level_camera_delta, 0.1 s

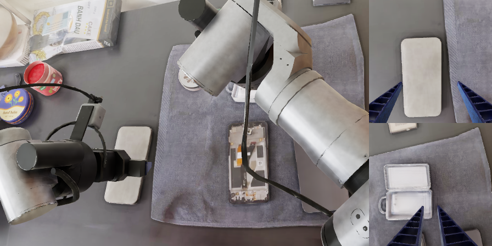R -79 661 345, 7 94 35, 97 1 -22, 27. L -395 671 225, 6 93 35, 98 0 -17, 101. Camera 709, -35 86 37, 93 37 0

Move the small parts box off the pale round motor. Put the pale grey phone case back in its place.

R500501499500499499499 L495501499500500500501
